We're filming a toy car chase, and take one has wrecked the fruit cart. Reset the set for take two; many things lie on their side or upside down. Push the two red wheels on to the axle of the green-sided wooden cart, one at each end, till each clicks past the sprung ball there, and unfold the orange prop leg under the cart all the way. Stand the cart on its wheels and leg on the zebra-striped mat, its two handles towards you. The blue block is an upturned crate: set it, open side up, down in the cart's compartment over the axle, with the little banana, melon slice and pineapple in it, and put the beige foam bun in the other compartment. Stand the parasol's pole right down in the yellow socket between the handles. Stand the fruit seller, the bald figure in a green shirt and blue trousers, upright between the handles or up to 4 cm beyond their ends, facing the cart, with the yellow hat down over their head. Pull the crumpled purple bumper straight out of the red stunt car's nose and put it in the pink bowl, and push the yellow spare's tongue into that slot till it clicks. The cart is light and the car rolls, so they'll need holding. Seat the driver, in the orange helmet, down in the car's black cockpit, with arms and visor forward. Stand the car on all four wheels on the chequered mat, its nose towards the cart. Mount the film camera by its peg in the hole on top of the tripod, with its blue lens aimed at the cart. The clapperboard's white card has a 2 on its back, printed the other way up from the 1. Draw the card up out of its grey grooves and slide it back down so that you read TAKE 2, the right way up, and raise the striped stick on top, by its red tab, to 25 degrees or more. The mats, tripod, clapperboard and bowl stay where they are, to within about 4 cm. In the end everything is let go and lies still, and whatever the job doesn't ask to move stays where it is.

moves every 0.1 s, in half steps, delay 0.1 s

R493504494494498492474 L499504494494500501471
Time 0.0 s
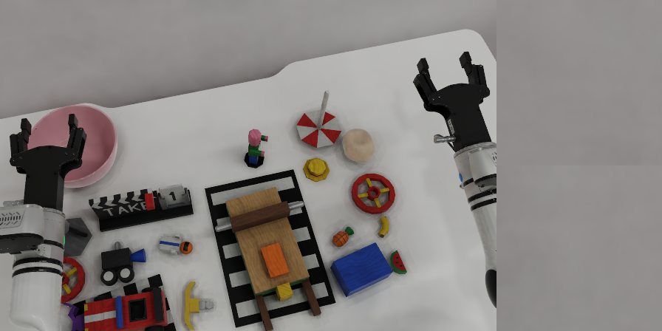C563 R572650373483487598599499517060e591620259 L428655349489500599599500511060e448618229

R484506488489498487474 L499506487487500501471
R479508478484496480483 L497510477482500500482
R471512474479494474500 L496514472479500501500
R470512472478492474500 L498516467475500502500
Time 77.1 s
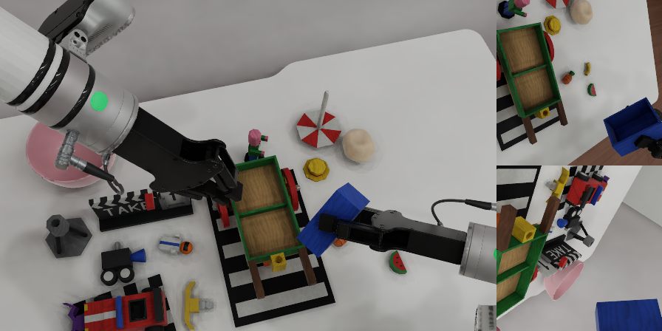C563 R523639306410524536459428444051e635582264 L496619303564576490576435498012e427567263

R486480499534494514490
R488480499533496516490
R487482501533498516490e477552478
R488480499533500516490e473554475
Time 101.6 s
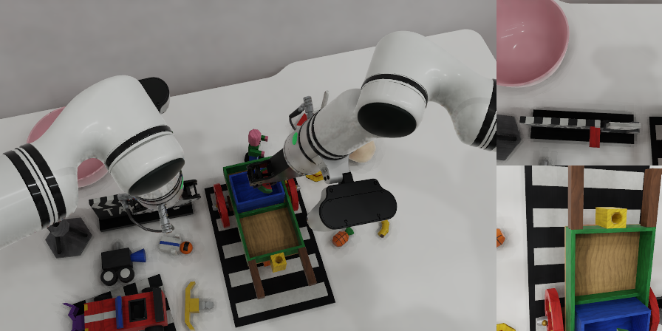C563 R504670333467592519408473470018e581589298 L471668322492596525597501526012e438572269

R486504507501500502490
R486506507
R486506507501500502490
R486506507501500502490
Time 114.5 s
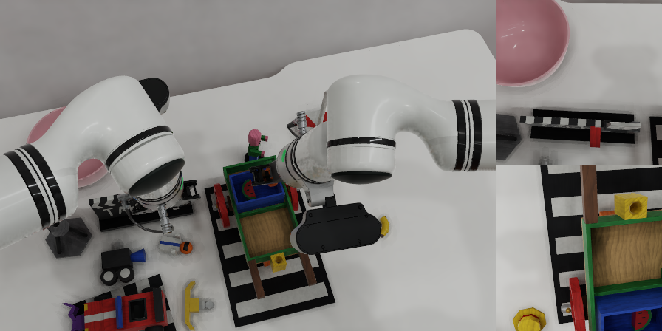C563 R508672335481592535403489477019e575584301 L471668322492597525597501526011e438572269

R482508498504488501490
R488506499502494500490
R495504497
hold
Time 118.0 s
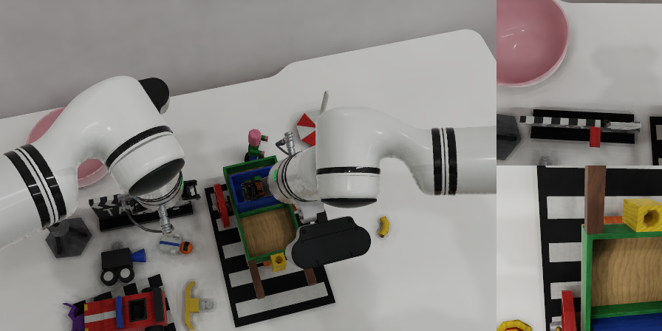C563 R505680334480591536405490471028e572588299 L471668322492597525597501526011e438572269

hold
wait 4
R500476500
R498452500
R525456498493508502500
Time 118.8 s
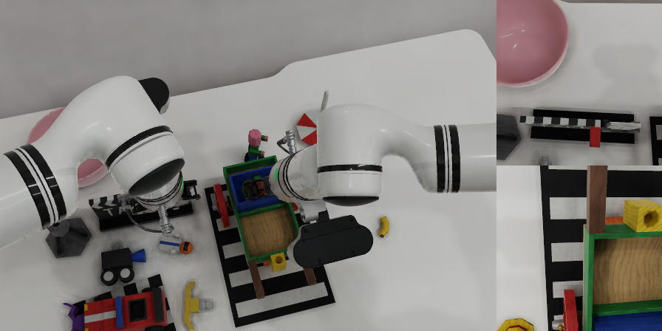C563 R506678334480591536405490471028e574587299 L471668322492597525597501526011e438572269

R555476493485516501500
R550492498488512499500
R542502496488512499500
R557510493484516498500
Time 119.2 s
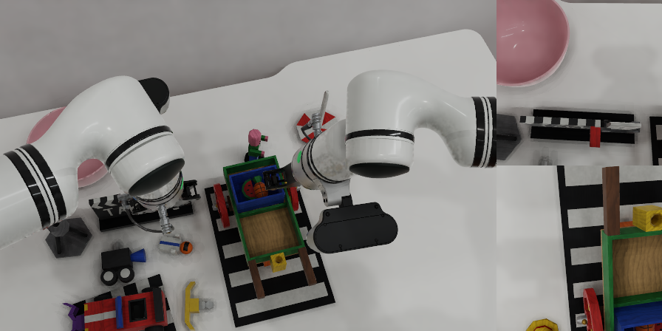C563 R515674333483594529403488480028e581584301 L471668322492597525597501526011e438572269

R569512496484518498500
R571512497484520496500
R570514492484520496500
R567514494484520496500
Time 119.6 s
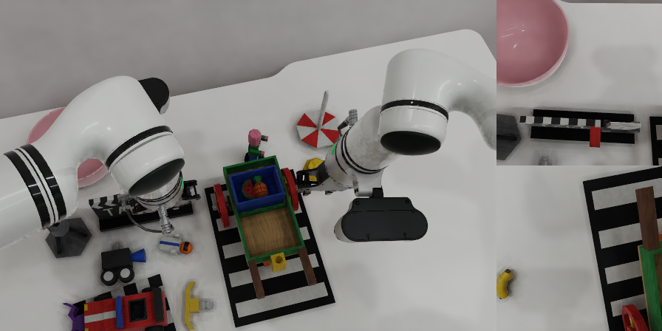C563 R529677331488597520401489494028e588584301 L471668322492597525597501526011e438572269

R569514496484520496500
R569512496484520496500
R569512496485520494500
R561510496487518495500
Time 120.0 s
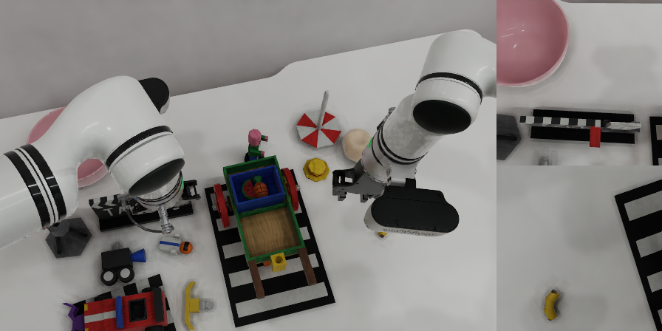C563 R543680330494599510401493509028e594583299 L471668322492597525597501526011e438572269

R548508495491514496500
R540508495493512496500
R532506495492510498500
R525504498494508499500
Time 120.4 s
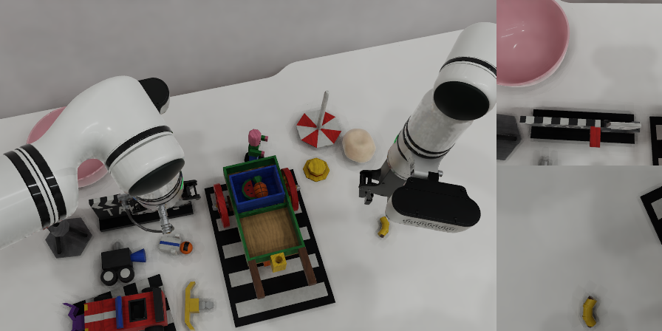C563 R551682329497600505401496516028e596583299 L471668322492597525597501526011e438572269

R518502500496506499500
R515502499496506499500
R515502499496506499500
R515502497496504499500
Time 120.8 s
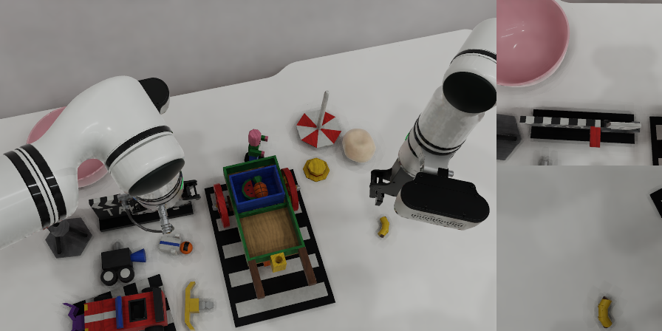C563 R555683329499600502402498521028e597583298 L471668322492597525597501526011e438572269

R513500497497504497500
R513500499499506498500
R504500501
hold
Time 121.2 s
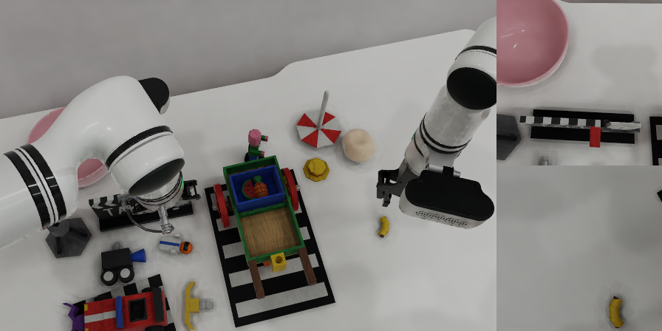C563 R558683329500600501403500523028e598584298 L471668322492597525597501526011e438572269

hold
hold
R496518493
R493536486500500502500
R495548478
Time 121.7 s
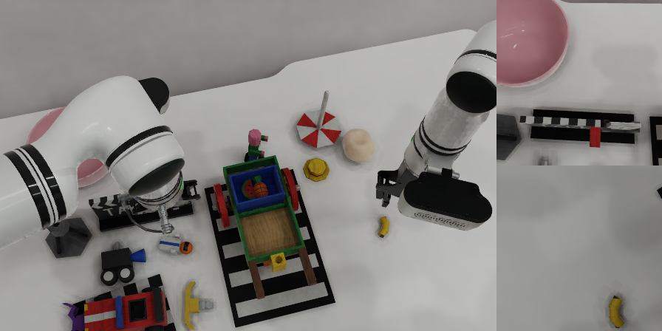C563 R557685329500600501403499524028e598585298 L471668322492597525597501526011e438572269

R496546483
R495538486
R496530491498498500500
R499526496
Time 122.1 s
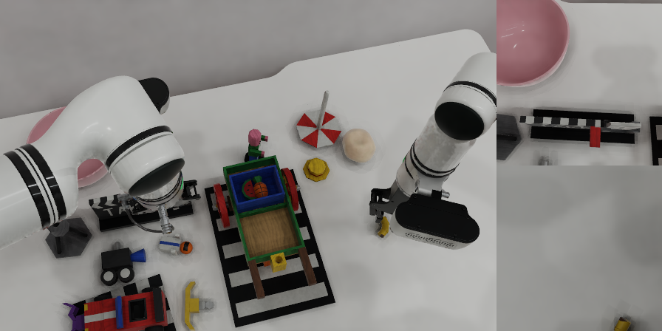C563 R556693326499600501403499524028e596589296 L471668322492597525597501526011e438572269

R500522498
R499518498
R499512498
R499512498
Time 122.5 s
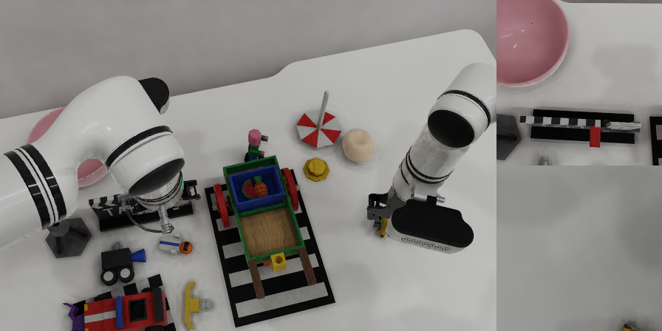C563 R556697326499600500403499523028e594592295 L471668322492597525597501526011e438572269

R500514498
R501516496
R500512498
R499506498
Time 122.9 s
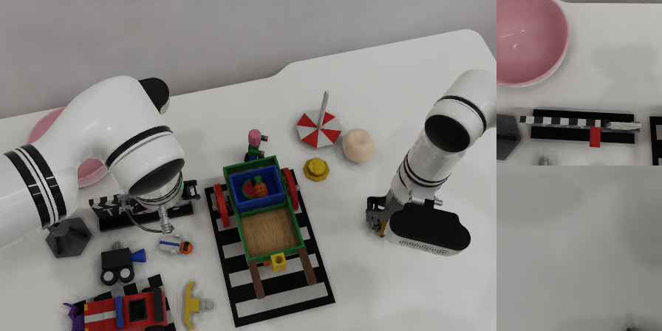C563 R557700326499600500403499523028e593593295 L471668322492597525597501526011e438572269

hold
hold
hold
hold
R498500500500500500472
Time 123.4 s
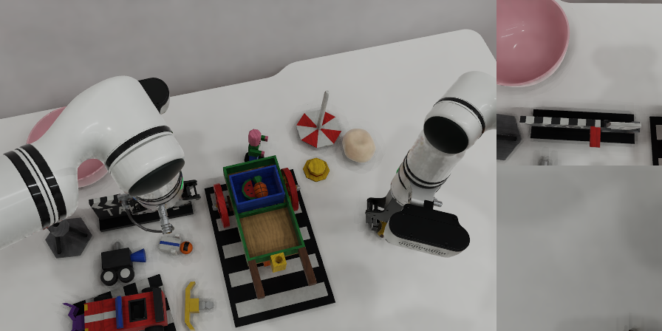C563 R556700325499600500403499523028e593593295 L471668322492597525597501526011e438572269

R500500500500500500472
R500500500500500500484
R500500500500500500489
R500500500500500500489
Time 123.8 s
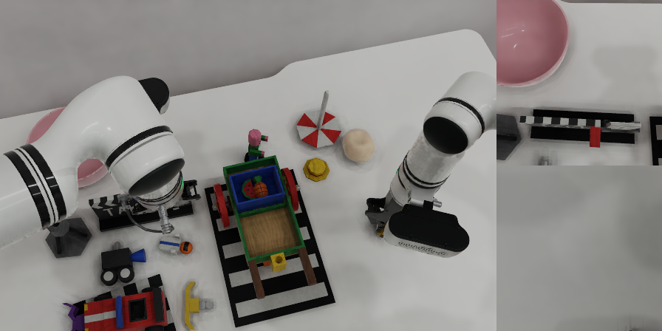C563 R556700325499600500403499523012e593593295 L471668322492597525597501526011e438572269

R500500500500500500489
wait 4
R500478500
R500456500
R480438507503494503490
R458434510506488508490
R439446512510484511490
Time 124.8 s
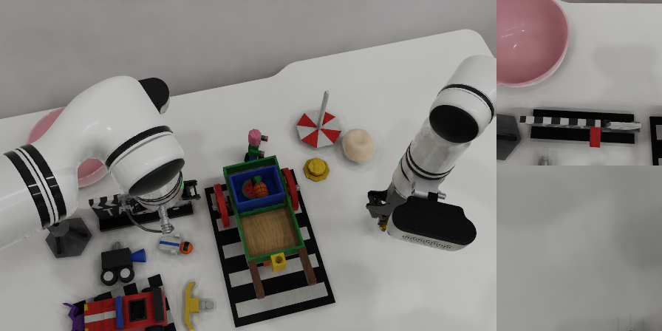C563 R554691326498600501402498521012e595589296 L471668322492597525597501526011e438572269

R437460513510484509490
R435468515510484509490
R433470514512484509490
R433468514512484509490
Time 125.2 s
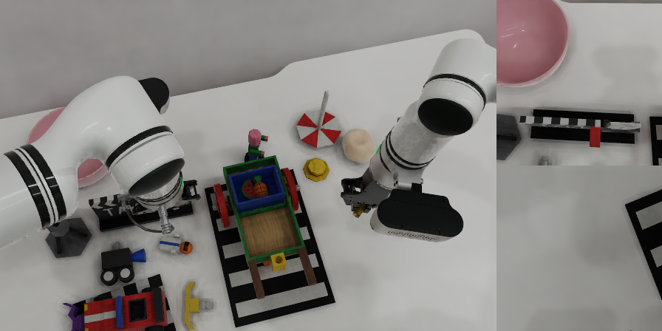C563 R540683329491599509401490508012e593586299 L471668322492597525597501526011e438572269

R433468513512482509490
R433468514512484509490
R431470512512484509490
R433470513513484507490
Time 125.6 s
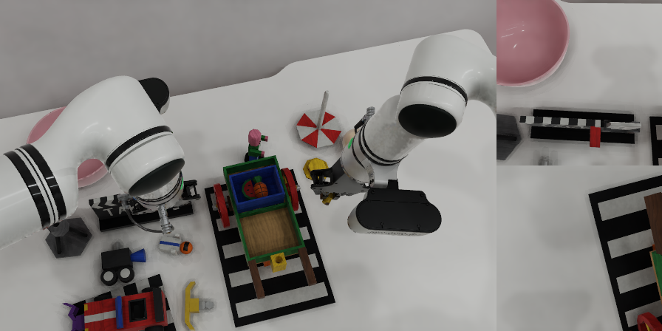C563 R527677332484597516401484495012e588584300 L471668322492597525597501526011e438572269

R432470510513484507490
R430472510513482507490
R432474510513484507490
R461484507507492504490
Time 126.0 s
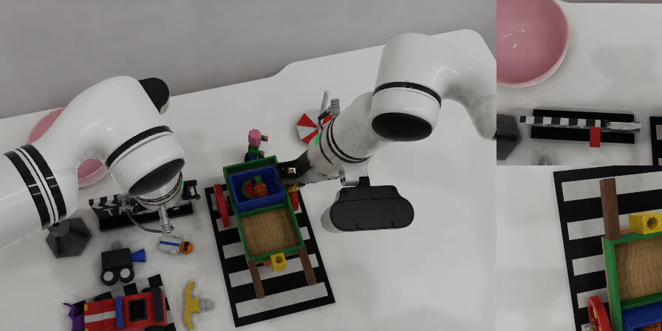C563 R515672334478595522403481483012e584583301 L471668322492597525597501526011e438572269

R467494502507494504490
R463500501507492504490
R460500496507490504490
R469500501506492501490
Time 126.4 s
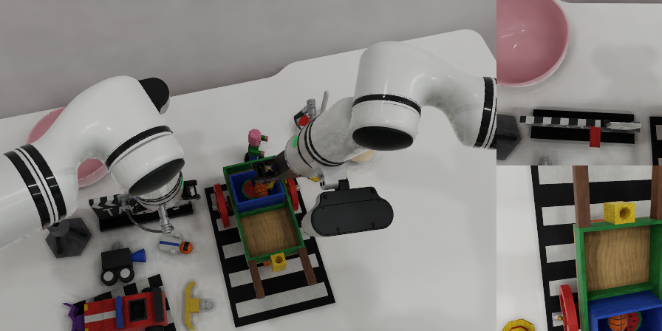C563 R507670334474593526405479476012e580584301 L471668322492597525597501526011e438572269

R475500500506494501490
R484500500
R490504500
R490508500502498500490
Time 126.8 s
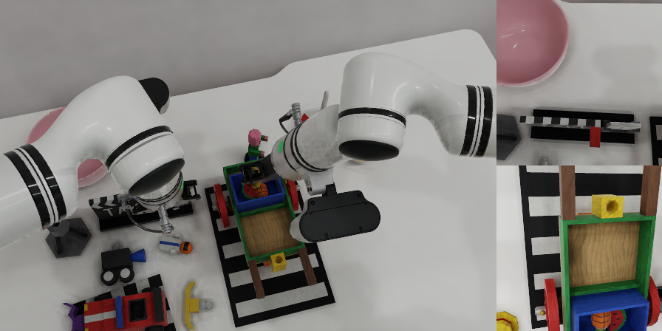C563 R503671334472592528406479472012e577584301 L471668322492597525597501526011e438572269

R490510500
R490512500502498500490
R489510502
R494508501
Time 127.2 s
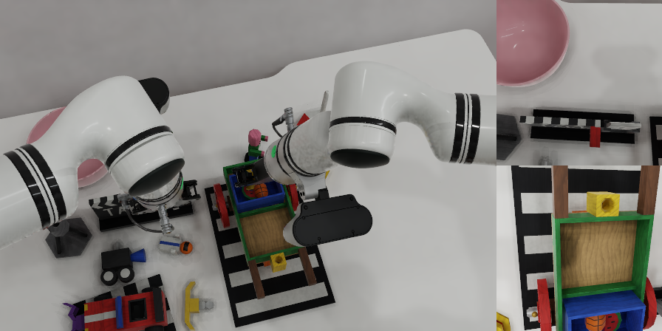C563 R500673334471591529407479471012e575585300 L471668322492597525597501526011e438572269

hold
hold
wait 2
R500508500502498500490
R502514500
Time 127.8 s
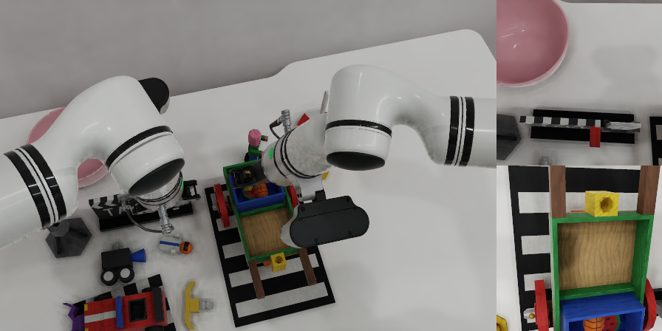C563 R500673335471591529407480470012e575586300 L471668322492597525597501526011e438572269

R504518499
R502516500
R502516499
R502516499
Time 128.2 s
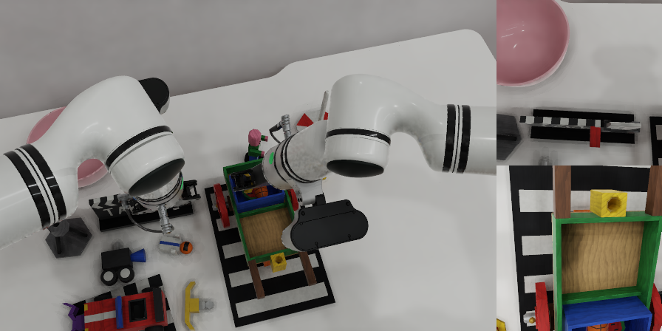C563 R500676334470591529407480470012e575587299 L471668322492597525597501526011e438572269

R502514499
R502508500
hold
hold
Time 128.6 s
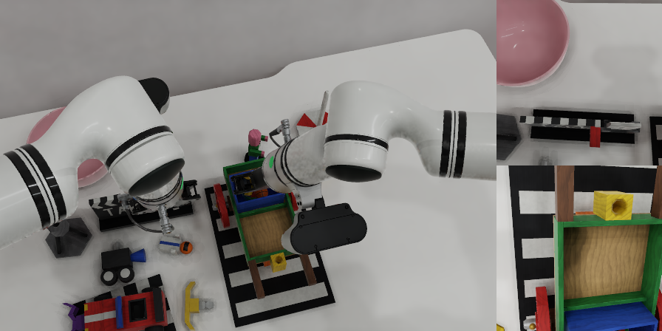C563 R500678334470591529407480470012e574588299 L471668322492597525597501526011e438572269

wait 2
R500502498500500500514
R500500498500500500510
R500500500500500500508
hold
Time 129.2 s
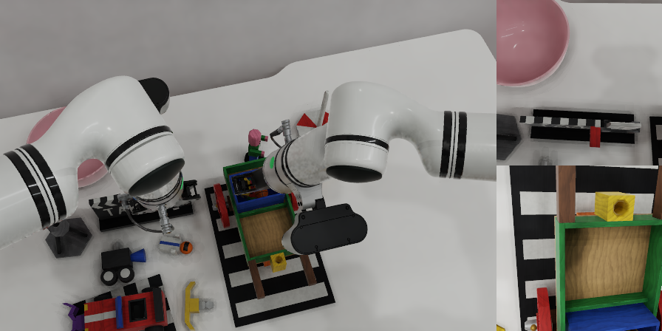C563 R500678334471591529407480470021e574589299 L471668322492597525597501526011e438572269

hold
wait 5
R498476500
R498452500
R523454516505502497500
